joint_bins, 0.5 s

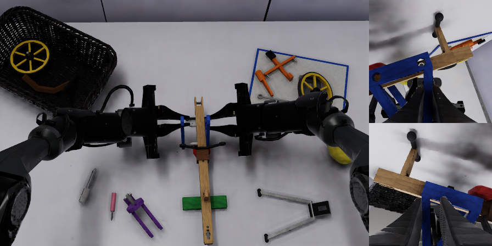R joints 16 125 -73 79 52 31, 407 -44 71, 15 80 -58, -95 -5 -32, 16. L joints -15 119 -64 -91 50 -21, 404 23 85, 23 -86 -46, 94 7 34, 7. Camera 28 14 931, 40 0 -92, 1 -100 0

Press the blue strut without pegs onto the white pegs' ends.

128 129 127 128 130 128 0 128 128 128 128 128 128 0
